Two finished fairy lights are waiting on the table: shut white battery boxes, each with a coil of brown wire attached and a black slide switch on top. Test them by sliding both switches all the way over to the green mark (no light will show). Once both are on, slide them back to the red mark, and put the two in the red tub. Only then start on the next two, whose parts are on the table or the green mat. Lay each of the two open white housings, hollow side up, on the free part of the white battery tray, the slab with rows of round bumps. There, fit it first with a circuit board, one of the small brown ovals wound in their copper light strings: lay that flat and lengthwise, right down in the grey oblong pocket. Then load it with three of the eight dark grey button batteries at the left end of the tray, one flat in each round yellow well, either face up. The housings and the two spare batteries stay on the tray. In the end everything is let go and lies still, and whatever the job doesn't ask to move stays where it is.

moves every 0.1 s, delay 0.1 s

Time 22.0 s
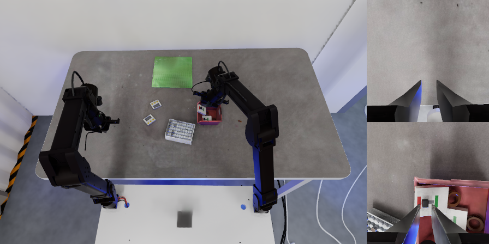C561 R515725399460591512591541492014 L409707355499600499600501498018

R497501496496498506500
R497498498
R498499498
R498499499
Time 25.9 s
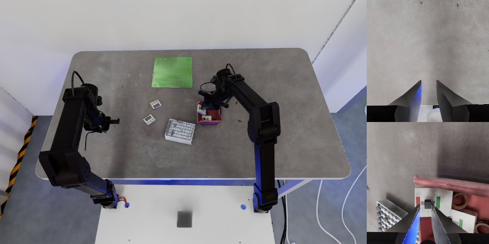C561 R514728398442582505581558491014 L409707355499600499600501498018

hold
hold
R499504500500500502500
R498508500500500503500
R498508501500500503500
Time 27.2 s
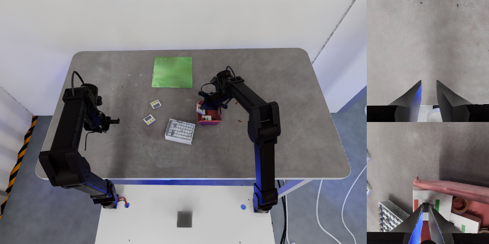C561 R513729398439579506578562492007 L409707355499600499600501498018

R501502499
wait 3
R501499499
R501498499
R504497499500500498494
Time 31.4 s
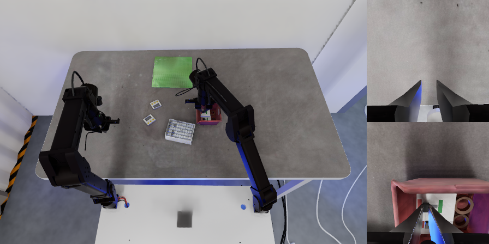C561 R516735396501600498600499497007 L409707355499600499600501498018

R498504502
R498504502
R498503502
R499501501
R499501501501501500514
R499502501501501500507
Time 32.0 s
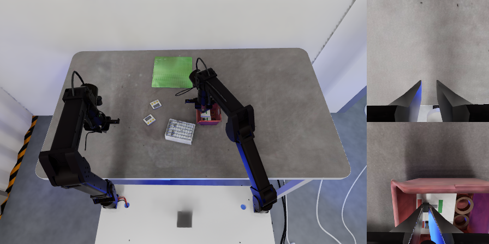C561 R516735396501600498600499497008 L409707355499600499600501498018

hold
hold
R501498501
R501498501
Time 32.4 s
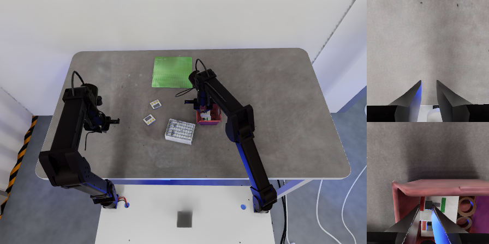C561 R515736396501600498600499497014 L409707355499600499600501498018

R501498501
R501498501
R501498501
R501498501
R501498501
hold
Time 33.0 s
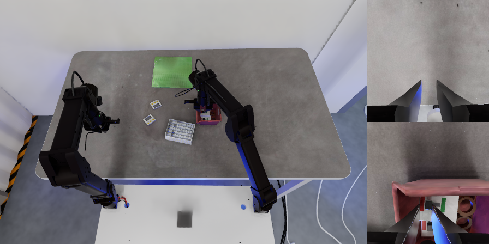C561 R515736396501600499600499496014 L409707355499600499600501498018

hold
hold
R501495500 L507505507500505500538
R501491500 L515509513500509500538
R501481500 L529518527500518500526
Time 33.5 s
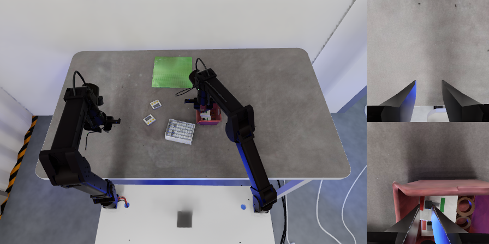C561 R515735397501600499600499496014 L411708356499600499600501495039

R502474499 L538523536501525500507
R507476496498502499500 L545527543501530500500
R513482493497504499500 L546528544501531500500
R532489490497509499517 L547528544501532500500
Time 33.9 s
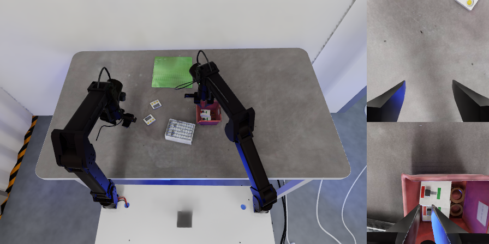C561 R516725397500600501600500495014 L426716369499600499594500465055

R550491489499513500517 L546528543501532500500
R560493491501515501511 L540525538500528500500
R562498493502516501500 L535523533500525500500
R559509491501515501500 L524517522500517500500
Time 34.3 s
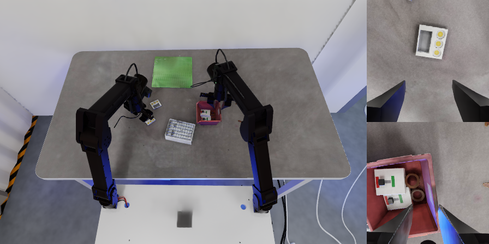C561 R535722392502600497598498478030 L443726384499600500574500433055

R556516490501515501500 L517512515500512500500
R544524493502513501500 L507507507499506500500
R532529496502511501500 L502505502499503500500
R518524499502507501500 L500503499
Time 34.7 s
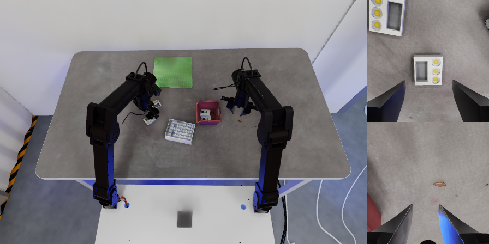C561 R556729387501600497592497460031 L449729389500600501565501424055

R512516500502505501500 L500503499
R505507501 L500503499
R501502501 L500503499
L500503499
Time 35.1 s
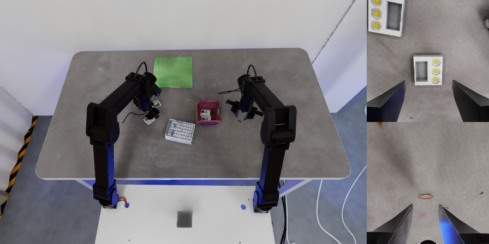C561 R560734386501600498589498455031 L449730389500600501564501423055

hold
hold
hold
hold
hold
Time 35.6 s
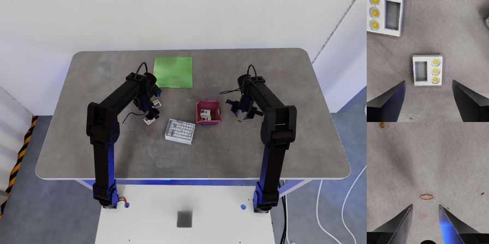C561 R560734386501600499589499455031 L449730389499600500564500423055

hold
L500509500
L499518500
L499521501
L500519503
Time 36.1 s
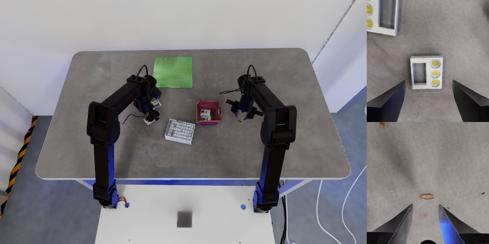C561 R560734386501600499589499455031 L449735388499600499564500423055

L501514503
L501511502
L501507502
L501506502
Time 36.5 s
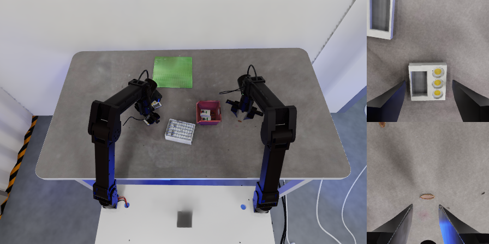C561 R560734386501600499589499455031 L448740388499600499564500423055

L501502501500499500480
L500499501500499500480
L500498501500499500487
L500499500500499500494
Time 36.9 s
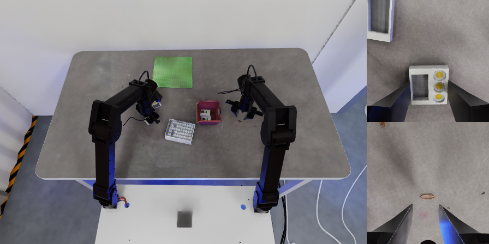C561 R560734386501600499589499455031 L449741389499600499564500423042

L500499500500499500494
L500499500500500500494
L501494500500499500504
L502489500
L515482496501494500500
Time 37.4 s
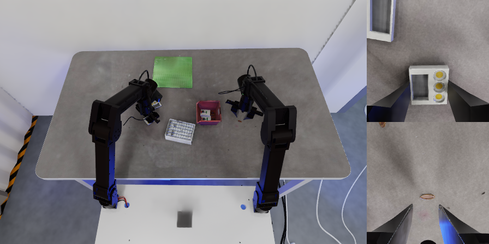C561 R560734386501600499589499455031 L449740389499600499565500424042

L528475492501489500500
L547471488501481500500
L557471485500474500500
L563480482500469500500
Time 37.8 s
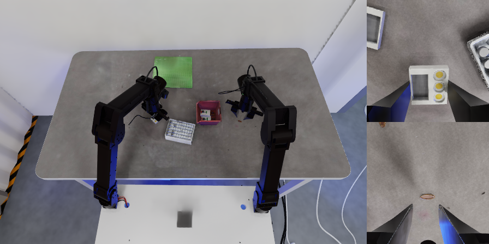C561 R560734386501600499589499455031 L461731386500600500575500434042

L564491480499468501500
L556498482498471501500
L548499485499474501500
L532499490500481501500
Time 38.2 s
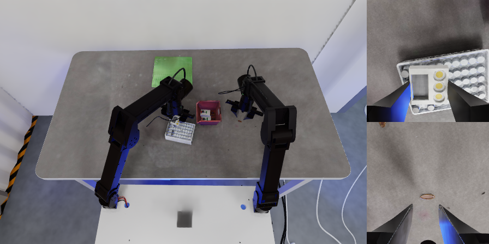C561 R560734386501600499589499455031 L485727378501600500593499463042

L521499494500487502500
L509500498500493502500
L501501500501496502500
L498500501
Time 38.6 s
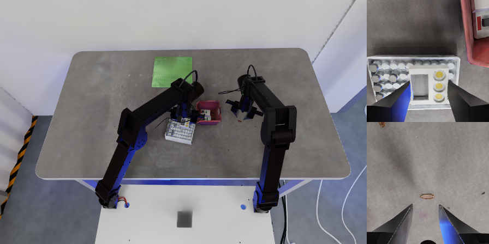C561 R560734386501600499589499455031 L493727376500600499597499476042

L498500501
L498499502
L499499502
L500498502
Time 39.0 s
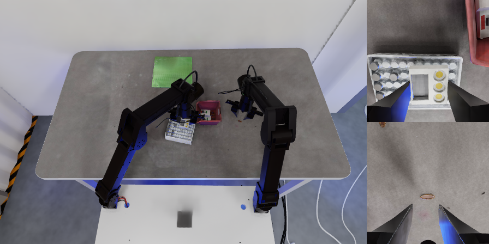C561 R560734386501600499589499455031 L493728375499600498597500478042

L500498501
hold
hold
hold
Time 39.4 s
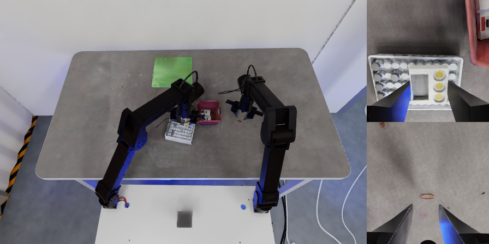C561 R560734386501600499589499455031 L493727376499600500597501477042

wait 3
L501508501
L501517501500501500500
L501519501
L501517501
L501513501
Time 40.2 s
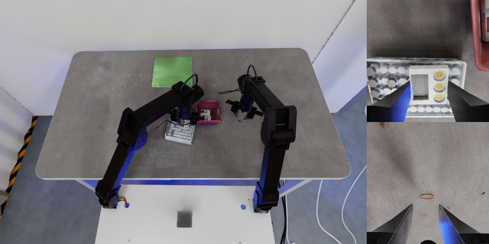C561 R560734386501600499589499455031 L493732376499600500597501478042

L501510501
L501506501499501500514
L500504500499501500509
L500503499499501500505
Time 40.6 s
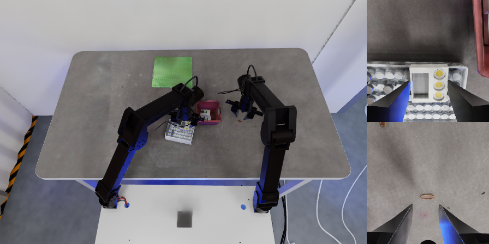C561 R560734386501600499589499455031 L493734376499600500597501477048

L499502499
L500502499
hold
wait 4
L500497500
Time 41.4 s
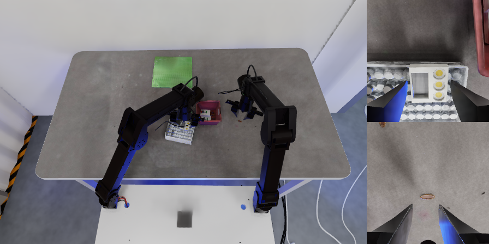C561 R560734386501600499589499455031 L493734376499600500597501477051

L500492500
L494487504500501500505
L489485508500503500505
L472488522501513499500
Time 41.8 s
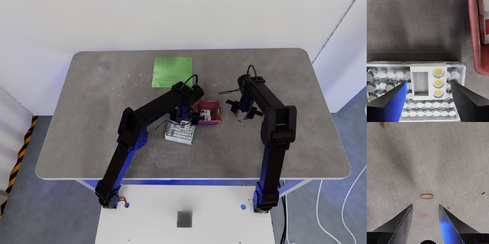C561 R560734386501600499589499455031 L493732377500600500597500476053

L460491533502523498500
L451495541503531497500
L449496543504534497500
L453498542504536497500
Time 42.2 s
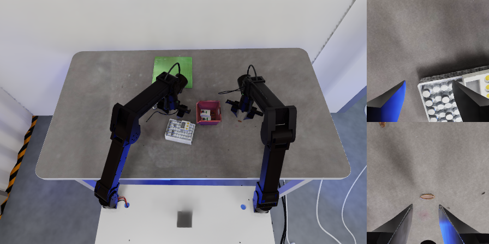C561 R560734386501600499589499455031 L477730390502600501588499452055

L454502542504536497500
L460505535503531497500
L465504529502527498500
L479502519501520498500
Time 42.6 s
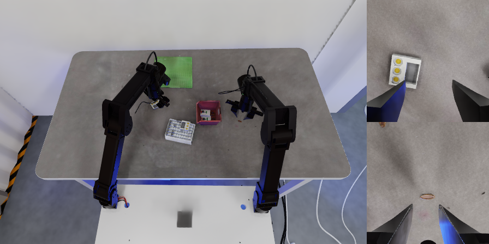C561 R560734386501600499589499455031 L459730406506600505563500423055

L486502511500514498500
L495501504499508498500
L500501500499504498500
L503501498
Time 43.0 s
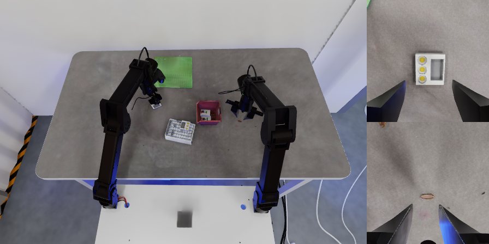C561 R560734386501600499589499455031 L454731412507600505551501414055

L503500498
L503499499
L503499499
L502500499
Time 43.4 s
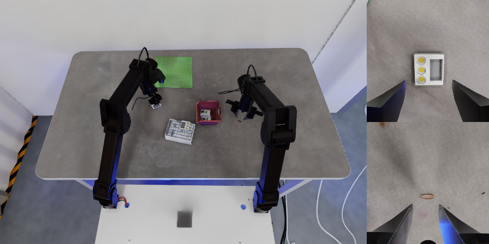C561 R560734386501600499589499455031 L454731411508600505550500413055

hold
hold
hold
L501509501
L502517502
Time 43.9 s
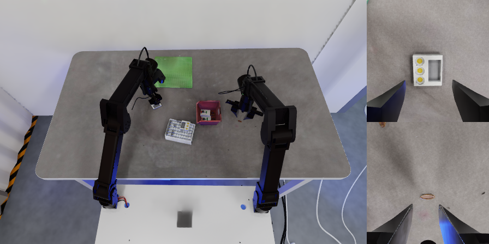C561 R560734386501600499589499455031 L454731411509600504550499413055

L503521502
L503519503
L502515504
L501513503
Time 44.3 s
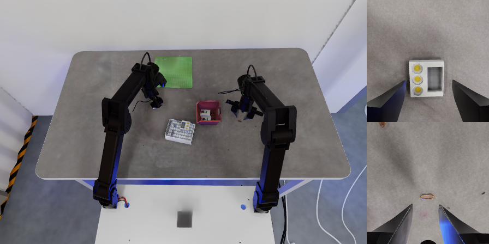C561 R560734386501600499589499455031 L455738411509600503549499413055

L501509502
L501507502
L500504502
L500502501
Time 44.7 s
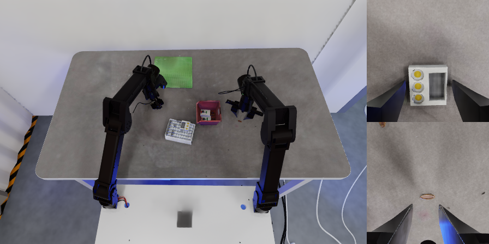C561 R560734386501600499589499455031 L455741412509600504549499413055

L500500501501500500480
L500498501501500500480
L500498499500500500487
L500498499500500500494
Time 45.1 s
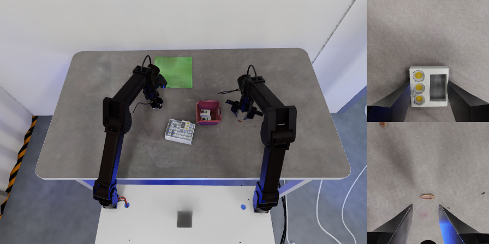C561 R560734386501600499589499455031 L455741412509599505549500413042

L500499499500500500494
L500499499500500500494
L500499499500500500504
L500498498
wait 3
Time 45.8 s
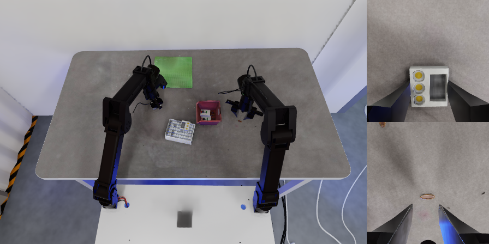C561 R560734386501600499589499455031 L455741412509600505549500413042

hold
hold
hold
L501495500
L502491499500499500500
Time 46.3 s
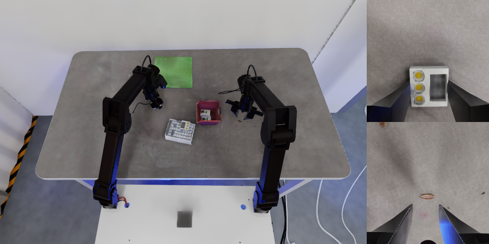C561 R560734386501600499589499455031 L455741411509600504549500413042

L510484488500494500500
L518479477500488501500
L531477463500480501500
L538478455500473501500
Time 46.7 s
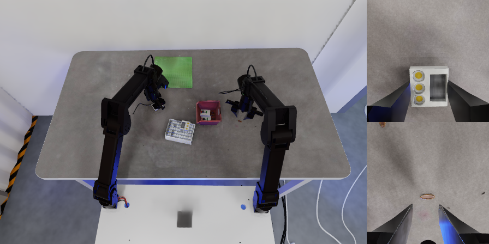C561 R560734386501600499589499455031 L460735405508600504556499417042

L540483451501469501500
L540487451502467501500
L539493452502467501500
L540497452502467501500
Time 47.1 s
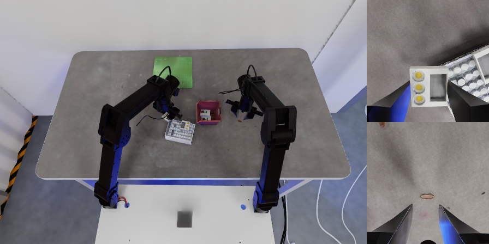C561 R560734386501600499589499455031 L475728384505600506580499440042

L535500458502470501500
L530501464503473500500
L518502478503480500500
L511503488503486501500
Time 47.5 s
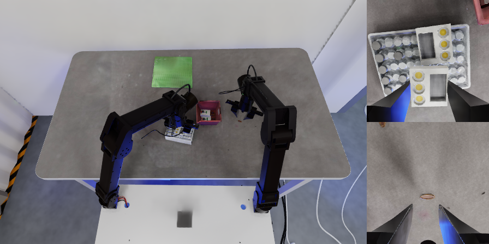C561 R560734386501600499589499455031 L489728366503600507595499468042

L503502498503491501500
L500501502503495501500
L498500505502498501500
L498499505
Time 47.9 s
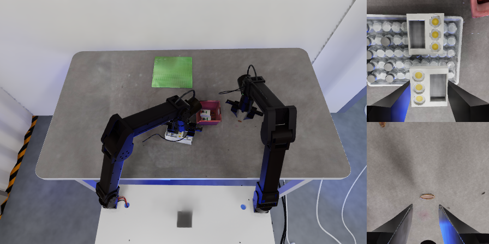C561 R560734386501600499589499455031 L491729362503600508597499477042

L498499505
L497500504
L498500504
L499500503
